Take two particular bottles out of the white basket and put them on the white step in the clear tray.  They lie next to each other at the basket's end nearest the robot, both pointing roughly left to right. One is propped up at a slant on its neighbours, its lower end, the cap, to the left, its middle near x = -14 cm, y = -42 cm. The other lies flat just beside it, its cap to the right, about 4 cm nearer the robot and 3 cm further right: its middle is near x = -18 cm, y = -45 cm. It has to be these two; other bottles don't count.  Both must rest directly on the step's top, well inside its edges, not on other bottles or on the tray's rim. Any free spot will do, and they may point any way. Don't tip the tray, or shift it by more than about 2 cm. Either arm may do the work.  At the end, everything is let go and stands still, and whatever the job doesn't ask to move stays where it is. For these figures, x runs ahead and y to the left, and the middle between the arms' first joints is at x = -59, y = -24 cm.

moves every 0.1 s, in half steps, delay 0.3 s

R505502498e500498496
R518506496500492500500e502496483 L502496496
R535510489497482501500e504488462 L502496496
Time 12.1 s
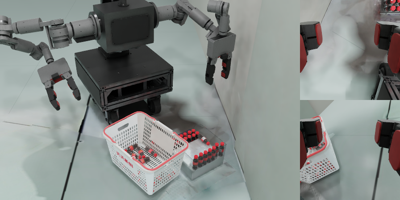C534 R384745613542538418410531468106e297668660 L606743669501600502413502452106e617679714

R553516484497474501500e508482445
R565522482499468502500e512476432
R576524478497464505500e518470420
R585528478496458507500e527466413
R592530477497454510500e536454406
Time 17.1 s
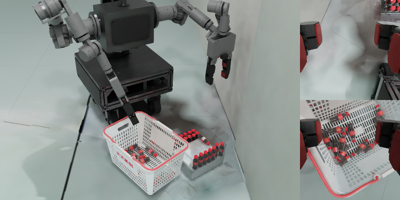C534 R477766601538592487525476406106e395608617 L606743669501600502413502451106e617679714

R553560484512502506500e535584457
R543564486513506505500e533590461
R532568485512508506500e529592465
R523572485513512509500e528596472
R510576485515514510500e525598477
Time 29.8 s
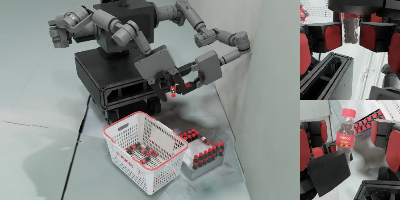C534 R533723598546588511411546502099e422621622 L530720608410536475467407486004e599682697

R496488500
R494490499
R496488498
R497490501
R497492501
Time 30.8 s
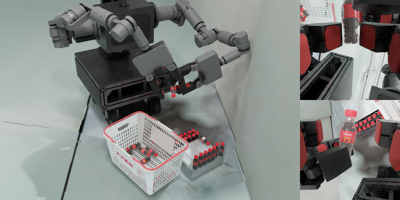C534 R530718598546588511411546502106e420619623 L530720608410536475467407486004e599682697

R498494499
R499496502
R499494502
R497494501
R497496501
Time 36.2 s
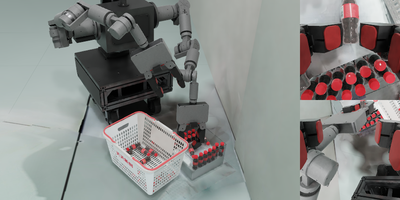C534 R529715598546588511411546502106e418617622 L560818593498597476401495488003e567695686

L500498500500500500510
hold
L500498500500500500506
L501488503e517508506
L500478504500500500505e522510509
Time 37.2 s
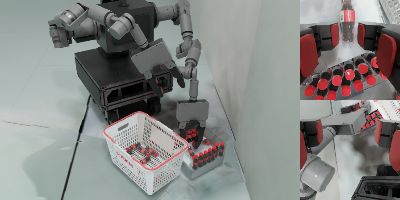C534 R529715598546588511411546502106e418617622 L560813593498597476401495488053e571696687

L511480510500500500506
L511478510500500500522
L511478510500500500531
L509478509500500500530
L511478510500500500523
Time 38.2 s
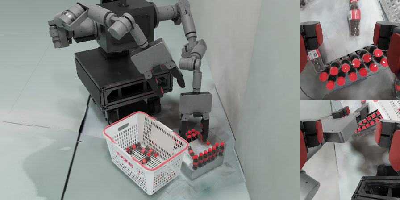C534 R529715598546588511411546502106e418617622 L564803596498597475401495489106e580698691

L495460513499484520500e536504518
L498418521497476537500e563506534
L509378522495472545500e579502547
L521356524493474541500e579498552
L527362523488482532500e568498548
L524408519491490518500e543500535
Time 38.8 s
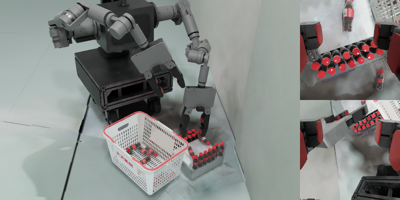C534 R529715598546588511411546502106e418617622 L563791600483595473406476476106e588699696

L512464508496496507500e518498514
L503494504
hold
hold
hold
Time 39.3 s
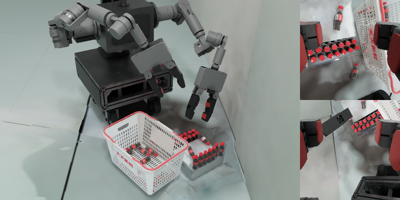C534 R529715598546588511411546502106e418617622 L568768603469588464416457468106e600699704

R497506496e501502498
R489524490496494503500e501508494
R479552480490486506500e503518486
R469578473487480509500e504524479
R456600468483472512500e503532472
R447618467480466512500e502540470
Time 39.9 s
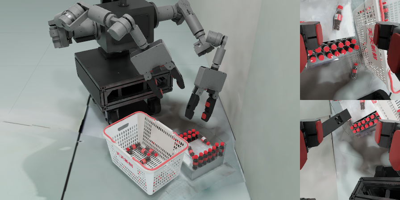C534 R528718596545589510411545498106e418618621 L568768603468588464416457468106e600699705

R439632466479460514500e503546468
R430642469481454515500e505556464
R425646475481448515500e503560463
R421650482481442515500e499562466
R420648489481438515500e498566468
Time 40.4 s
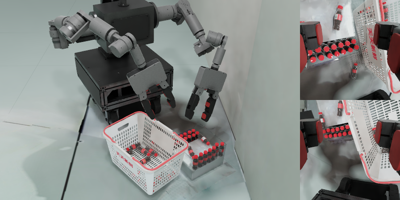C534 R515747588532594506413533464106e419628614 L568768603468588464416457468106e600699705

R421644496484438514500e498568470
R425636507486436513500e496568473
R429628511488436510500e494566477
R435616518491438509500e492560480
R443604520492442507500e492558485
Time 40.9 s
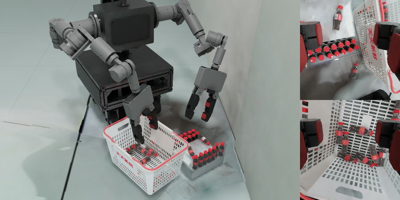C534 R495785585517598504443513419106e419644606 L568768603468588464416457468106e600699705

R452592525495446504500e493552487
R460578525496452503500e493546492
R469562522496462503500e494538495
R477544515497472501500e496528495
R487524509500484500500e496516498
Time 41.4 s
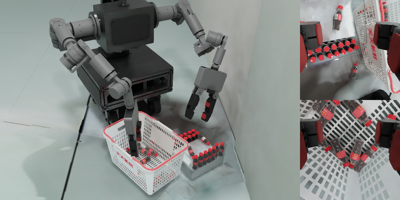C534 R480812590509600504492504400106e417659601 L568768603468588464416457468106e600699705

R495508504e498506499
hold
hold
hold
hold
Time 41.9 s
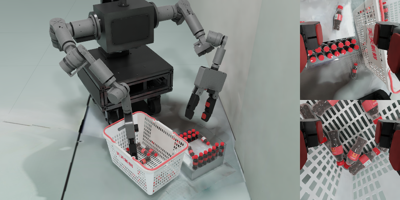C534 R476820593508600504509503400106e416664600 L568768603468588464416457468106e600699705

R493506505501502503485
R487512512504506505485
R487514516506506505494
R485514517506506505483
R486512520504506505489
R485512517504508506493
R486512515505508507479
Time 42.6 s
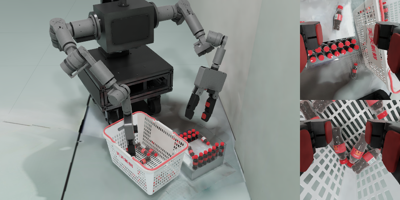C534 R473822594505600506506506400074e417667601 L568768603468588464416457468106e600699705

R485514517506506505492
R492520512504504502513
R499524506500500500491
R500524504500500500519
R500524504
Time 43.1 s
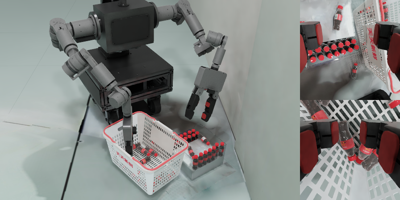C534 R470825598501599510499510401033e418671602 L568768603468588464416457468106e600699705

R499516497500502500509
R501508494500504500500
R500504491
R500502491500506500511
R499502493500506500500
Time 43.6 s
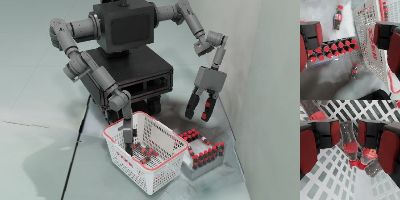C534 R470830599501599510498510401033e419675603 L568768603468588464416457468106e600699705

R501502494500506500500
R501506494500504500513
R500510496
R501512498
R499512497500502500509
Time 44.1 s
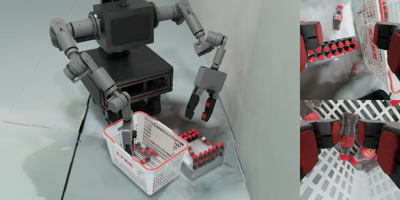C534 R470831597502599510494510401041e419676603 L568768603468588464416457468106e600699705

R498512499
R501512498
R501508498500502500472
R497504501500502500467
R497502501500500500485
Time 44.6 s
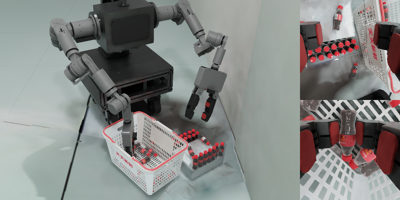C534 R471834596502599510492511401035e419679604 L568768603468588464416457468106e600699705

hold
hold
hold
R500490500
R501478498
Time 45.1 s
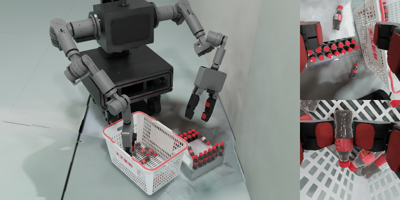C534 R471835596502599510492511401003e419680604 L568768603468588464416457468106e600699705

R499474497
R499472497
R499472497
R502472496
R501484498
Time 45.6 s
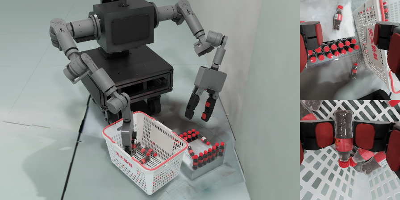C534 R470831597502599511492511401003e419677603 L568768603468588464416457468106e600699705

R501496498
hold
hold
hold
hold
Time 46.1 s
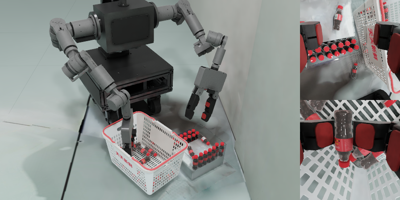C534 R470827596502599511492511401003e418673602 L568768603468588464416457468106e600699705

L485470490495500504500e506494501
L448392474482500518500e524482510
L407308471469502529500e542472524
L384268495467506535500e548464529
L384290529471512530500e544466529
L421366536484510519500e529476522
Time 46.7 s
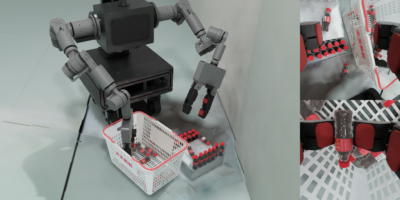C534 R470827596502599510492511401003e418673602 L560753600461582457420447472106e603697706

L469448520495504506500e512488508
L495492504
hold
hold
hold
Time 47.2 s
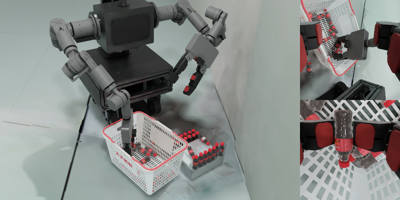C534 R470827596502599510492511401003e418673602 L540716604445565447430430488106e611690711

R505492498500506500498e502496501
R524472492501518498498e504484502
R551444483503532495498e504468500
R577414476505546489498e504452500
R598388471507558486498e504436502
R614364470511566483498e502428505
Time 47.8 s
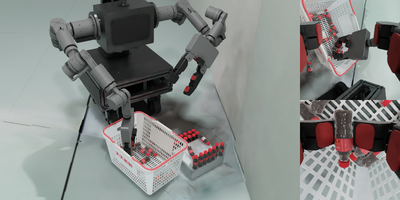C534 R473823595503599511483512402003e418670602 L541716604445565447430430487106e611690711

R626342472514568480498e502422510
R633324476518570478498e500418513
R633312482522566475498e496418516
R625308487524562474498e494422520
R615312495526554475498e495428522
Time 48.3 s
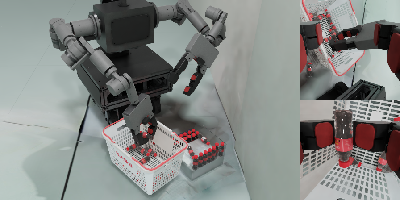C534 R501790588525596513436526428003e419654603 L541716604445565447430430487106e611690711

R600324502525546477498e495438522
R580346505522536480498e494448521
R558382505516526486498e494460517
R531430505509514491498e497478510
R512474504505504496498e498490504
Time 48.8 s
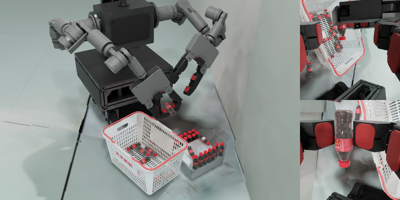C534 R530742585551585514419553475003e418636608 L541716604445565447430430487106e611690711

R504496502
hold
hold
hold
hold
